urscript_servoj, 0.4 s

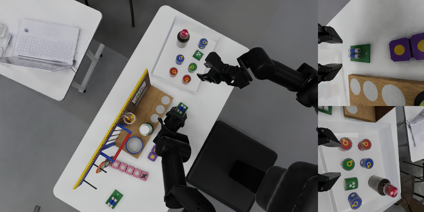R joints -3 -38 -2 -112 -84 67 -52, 462 -335 139, 58 -7 -82, -11 -99 0, 54. L joints -90 0 -138 -64 -100 -3 31, 462 -107 85, -8 -57 -82, 99 -15 1, 44. Camera 523 4 1151, 4 -8 -100, -88 -48 0
servoj([-0.0525, -0.6567, -0.0331, -1.9621, -1.4700, 1.1735, -0.9025]) # right
rq_move(125) # right
servoj([-1.5637, 0.0067, -2.4085, -1.1128, -1.7418, -0.0499, 0.5330]) # left
rq_move(149) # left

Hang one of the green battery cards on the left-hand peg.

servoj([-0.0524, -0.6604, -0.0295, -1.9619, -1.4737, 1.1679, -0.9034]) # right
rq_move(126) # right
servoj([-1.5485, 0.0067, -2.3883, -1.1049, -1.7614, -0.0638, 0.5383]) # left
